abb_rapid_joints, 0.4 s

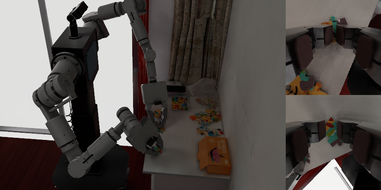R joints 127 -65 69 104 -130 96 76, 486 -269 20, 34 37 -86, -60 -62 -51, 39. L joints 158 -108 -112 -77 146 14 76, 487 -58 14, 20 -49 -85, -92 -39 0, 20. Camera 539 -1560 1284, -9 82 -56, 99 10 0
T_ROB_R: MoveAbsJ [126.6,-64.6,68.9,103.7,-130.4,96.5,76.2], vmax, fine, tool0;
T_ROB_R: g_MoveTo 39.1;
T_ROB_L: MoveAbsJ [158.5,-107.9,-112.4,-76.8,145.5,14.0,75.8], vmax, fine, tool0;
T_ROB_L: g_MoveTo 20.2;

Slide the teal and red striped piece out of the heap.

T_ROB_R: MoveAbsJ [127.5,-64.8,68.7,103.2,-130.3,97.3,76.6], vmax, fine, tool0;
T_ROB_R: g_MoveTo 39.3;
T_ROB_L: MoveAbsJ [157.9,-108.4,-111.8,-76.3,145.7,15.2,74.9], vmax, fine, tool0;
T_ROB_L: g_MoveTo 20.7;
